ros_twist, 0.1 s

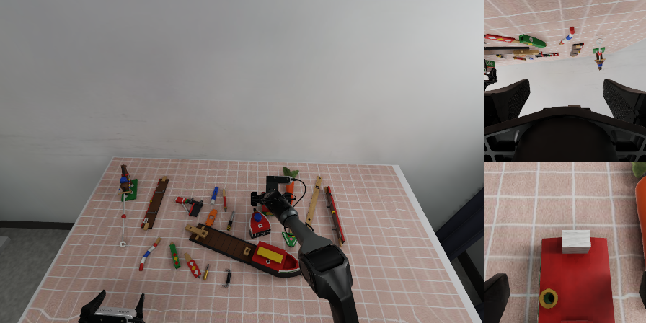R 582 -125 55, 64 0 -77, 0 -100 1, 100. L 177 300 130, 93 1 -36, 3 99 11, 100. Camera -43 -37 890, 70 2 -71, 3 -100 0

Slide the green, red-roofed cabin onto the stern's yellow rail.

right_twist: {linear: {x: 0.007, y: -0.007, z: -0.020}, angular: {x: 0.00, y: 0.00, z: 0.00}}
right_gripper: {position: 0.099}
left_twist: {linear: {x: 0.000, y: 0.000, z: 0.000}, angular: {x: 0.00, y: 0.00, z: 0.00}}
left_gripper: {position: 0.100}
